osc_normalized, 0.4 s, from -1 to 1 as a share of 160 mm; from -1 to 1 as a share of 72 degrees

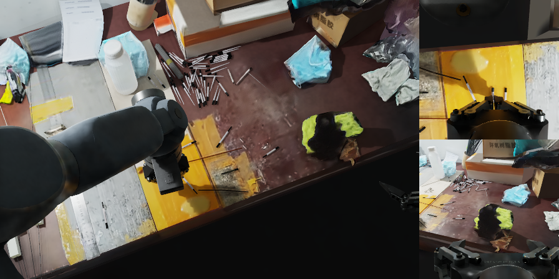R 300 -328 140, 78 23 -59, 27 -96 -2, 103. L 477 98 13, 1 0 -100, 10 100 1, 3. Camera 162 125 944, 38 -15 -92, -36 -93 0

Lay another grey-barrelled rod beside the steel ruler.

[0.000, 0.000, 0.000, 0.000, 0.000, 0.000, -1.00, -0.004, 0.009, 0.001, 0.004, 0.005, 0.002, 0.69]
